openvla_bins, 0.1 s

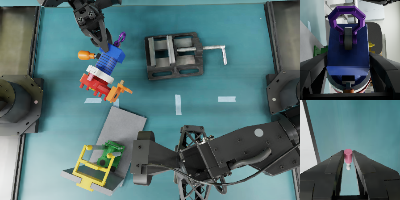R 76 159 475, -6 37 93, 8 -92 38, 9. L -115 -135 563, 52 84 -14, -9 -11 -99, 46. Camera 673, -2 -23 -97

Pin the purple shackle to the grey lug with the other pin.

123 117 117 125 114 123 0 128 128 128 128 128 128 108
